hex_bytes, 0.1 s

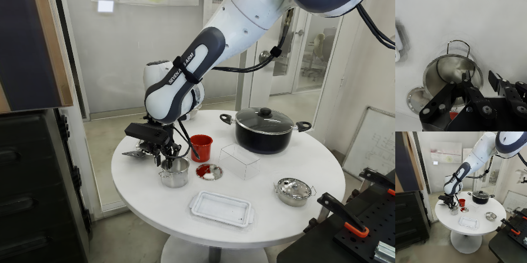R -107 466 666, 0 100 0, -89 0 46, 39. Camera 519, 1 45 89, 100 -2 0

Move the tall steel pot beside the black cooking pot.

800800800800800800FFF
